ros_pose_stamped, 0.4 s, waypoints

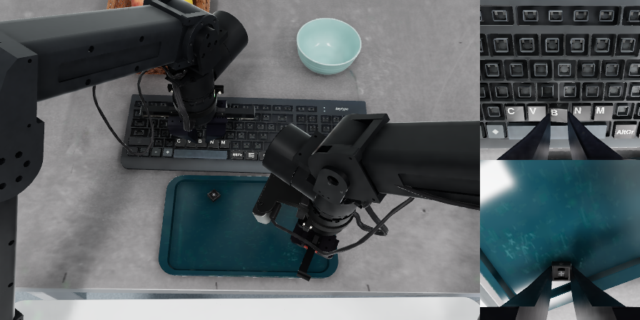R 167 -112 22, 1 -1 -100, 90 -44 1, 14. L 335 67 34, 5 0 -100, -4 -100 0, 11. Camera -33 5 623, 48 0 -87, -1 -100 0
right_pose: {position: {x: 0.1674, y: -0.1116, z: 0.0222}, orientation: {x: 0.849, y: 0.528, z: 0.000, w: 0.005}}
right_gripper: {position: 0.0144}
left_pose: {position: {x: 0.3353, y: 0.0670, z: 0.0345}, orientation: {x: -1.000, y: 0.020, z: -0.024, w: 0.000}}
left_gripper: {position: 0.0114}

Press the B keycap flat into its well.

right_pose: {position: {x: 0.1674, y: -0.1116, z: 0.0222}, orientation: {x: 0.849, y: 0.529, z: 0.000, w: 0.005}}
right_gripper: {position: 0.0075}
left_pose: {position: {x: 0.3363, y: 0.0670, z: 0.0231}, orientation: {x: -1.000, y: 0.021, z: -0.023, w: 0.001}}
left_gripper: {position: 0.0056}
